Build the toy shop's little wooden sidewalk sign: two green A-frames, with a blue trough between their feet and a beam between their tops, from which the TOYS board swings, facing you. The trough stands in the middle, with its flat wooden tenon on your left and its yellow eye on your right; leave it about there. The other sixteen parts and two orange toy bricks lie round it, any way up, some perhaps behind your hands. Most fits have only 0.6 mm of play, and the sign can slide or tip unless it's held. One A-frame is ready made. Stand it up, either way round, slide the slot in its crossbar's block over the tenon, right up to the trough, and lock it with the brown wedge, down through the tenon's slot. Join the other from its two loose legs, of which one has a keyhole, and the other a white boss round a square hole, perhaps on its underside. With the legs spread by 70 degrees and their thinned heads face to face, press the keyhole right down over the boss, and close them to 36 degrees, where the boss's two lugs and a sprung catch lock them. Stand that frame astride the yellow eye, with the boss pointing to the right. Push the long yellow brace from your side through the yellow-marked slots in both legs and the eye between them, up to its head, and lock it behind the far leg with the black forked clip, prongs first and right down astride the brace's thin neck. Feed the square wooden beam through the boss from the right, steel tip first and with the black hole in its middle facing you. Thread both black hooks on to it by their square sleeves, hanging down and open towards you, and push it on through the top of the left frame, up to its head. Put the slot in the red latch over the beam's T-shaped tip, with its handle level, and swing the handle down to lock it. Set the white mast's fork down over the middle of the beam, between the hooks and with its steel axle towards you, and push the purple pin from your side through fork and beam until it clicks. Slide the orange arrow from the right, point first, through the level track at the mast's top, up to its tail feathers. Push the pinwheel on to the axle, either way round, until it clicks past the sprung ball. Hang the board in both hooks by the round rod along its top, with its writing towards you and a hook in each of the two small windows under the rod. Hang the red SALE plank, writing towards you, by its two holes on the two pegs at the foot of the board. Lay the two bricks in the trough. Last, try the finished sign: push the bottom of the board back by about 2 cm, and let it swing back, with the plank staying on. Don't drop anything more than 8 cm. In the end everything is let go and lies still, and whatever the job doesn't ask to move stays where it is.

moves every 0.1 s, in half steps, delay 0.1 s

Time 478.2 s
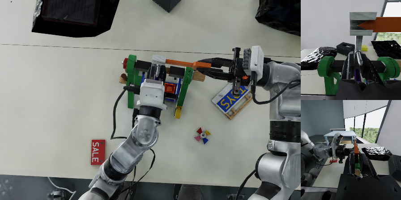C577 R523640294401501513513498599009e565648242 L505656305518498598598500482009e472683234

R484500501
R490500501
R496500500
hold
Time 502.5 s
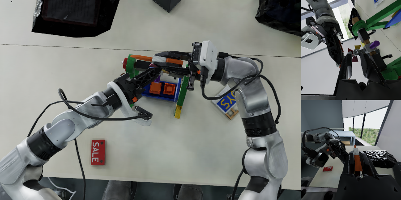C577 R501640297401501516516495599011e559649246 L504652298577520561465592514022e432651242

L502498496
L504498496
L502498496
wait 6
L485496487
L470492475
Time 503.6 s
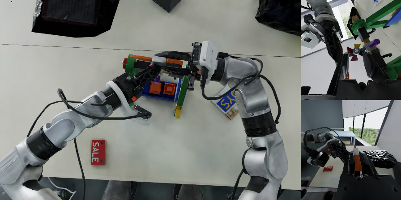C577 R501640297401501516515495599011e559649246 L503652298576521562464592514028e431651241

L459488463
L462484459
L473494462500502500470
L485504465498504502470
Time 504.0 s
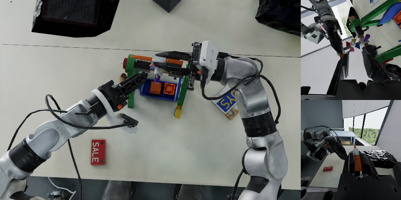C577 R501640297401501516515495599011e559649246 L495651293575522562462592513022e426647235

L511542469495504512483
L528576473494502521500
L540616476492496527500
L540636478492490529500
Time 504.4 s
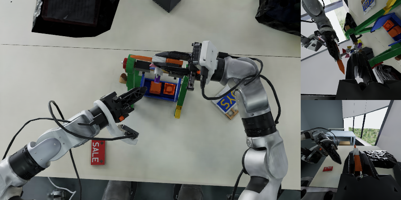C577 R501640297401501516515495599011e559649246 L498658287575529560456589512000e426649233

L547636464492488523500
L556626449494490519500
L564608434495492510500
L572594425497492506500
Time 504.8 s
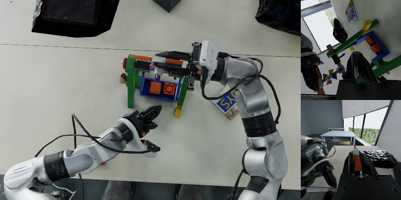C577 R501640297401501516515495599011e559649246 L507681281567541562445584504000e432663236

L558576453498496504500
L541566484
L521554508
L521538510
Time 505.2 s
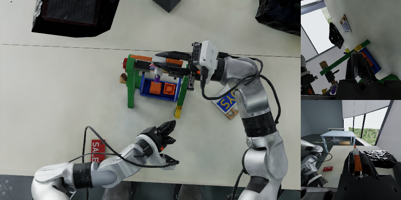C577 R501640297401501516515495599011e559649246 L516693275564544564443582500000e442675235

L515522509
L515510507e512508501
L513504507
L513500509
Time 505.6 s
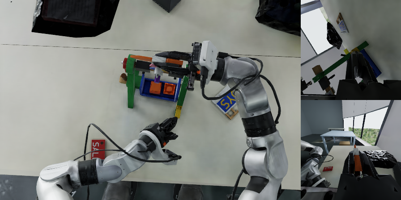C577 R501640297401501516516495599011e559649246 L518697278563544564442582501000e444676236

L510502501
L508500497
L508498495
L508498495
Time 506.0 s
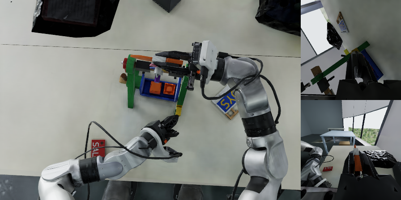C577 R501640297401501516516495599011e559649246 L518697280563544563442582501000e445676236

L508498495
L508498495
L506498495
L506498495
L504498496
L502500496
L502500496
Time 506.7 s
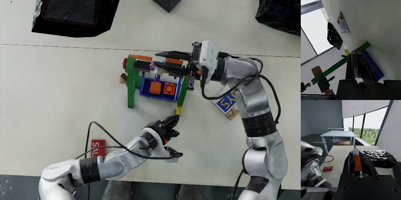C577 R501640297401501516516495599011e559649246 L519697279564544563443582501000e445676236

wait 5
R500500500500500500524
R500500500500500500524
R502500502500500500518
hold
hold
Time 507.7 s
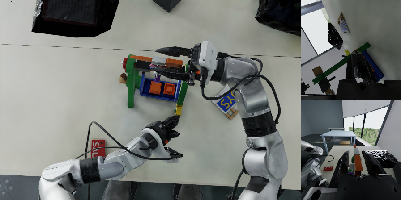C577 R501640297401502515515496599033e559649246 L519697279564544563443582501000e445676236

hold
hold
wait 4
R512482495 L496488480
R521464492 L493476461
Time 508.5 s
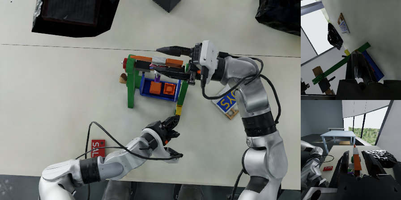C577 R501640297401502516516495599033e559648246 L519697279564544563443582501000e445676236

R531450489 L493478468
R531446487 L495488486
R533448487
R533450487
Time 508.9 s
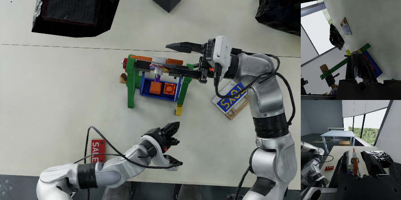C577 R506632296401502516516494599033e561644245 L519694274565543563443582502000e444676234

R525466508489514509540 L496502502
R519482530479530518540 L496502502
R514500549472544523528
R517512559470552523509
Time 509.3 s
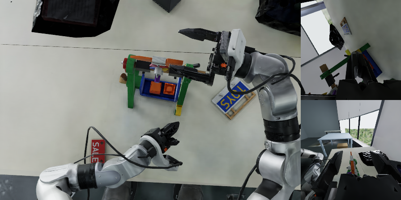C577 R511627299404498527527502596070e564643243 L518694274564543563443582501000e443676234

R528520564470556519500
R536524565469558517500
R546532566469560513500
R552538566471560511500
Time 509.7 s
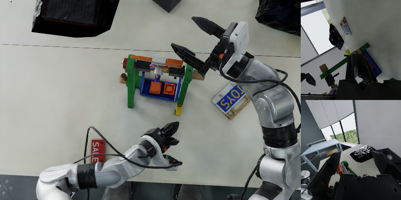C577 R515631311419497559557523579075e565647242 L518694274564544563443582501000e443676234

R559548559469560509500
R565556553467560509500e490532501
R572566538464560507500e492534499
R577570529464558503500
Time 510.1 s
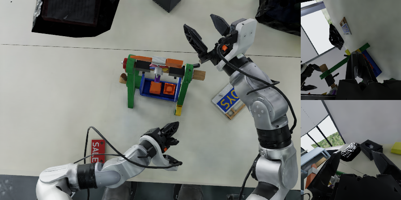C577 R525641322446508584579539547075e564651242 L518694274564544563443582501000e443676234

R585576513462558499500
R582584501460556500500
R585592485458554498500
R584594475458552498500
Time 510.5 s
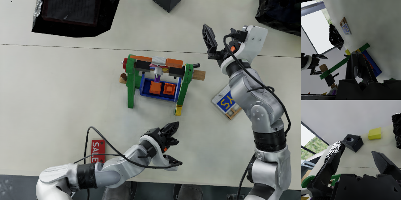C577 R540655325479530593589545506075e564656240 L518694274564544563443582501000e443676234

R579596463455550496500
R574596453453548496500
R561596444451546494500
R553598439449544494500e478536496
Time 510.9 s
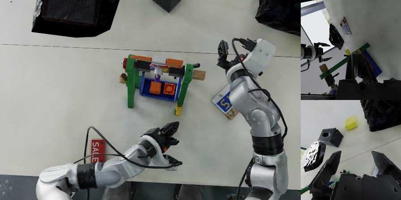C577 R555672319508555583586539467075e564661238 L518694274564544563443582501000e443676234

R534598433445540495500e468538501
R530598425443538493500
R523586424445532489500
R505578423445526489500
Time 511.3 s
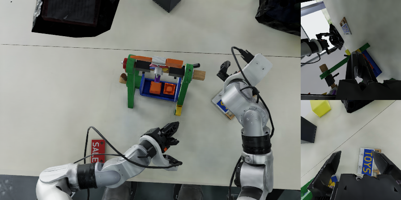C577 R560689308527577557575521437075e559666238 L518694274564544563443582501000e443676234

R497554444461516491500
R499536462473510494500
R502516482488504495500
R499512490494500497500e488508501
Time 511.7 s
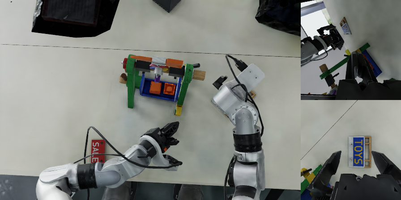C577 R560698300534587537568504427075e556668239 L518694274564544563443582501000e443676234

R498504496e490508501
hold
R508500497
R504502498
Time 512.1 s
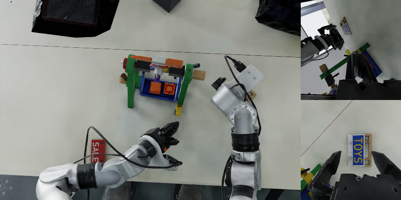C577 R560699299534587535568504427075e555669239 L518694274564544563443582501000e443676234

hold
hold
hold
hold
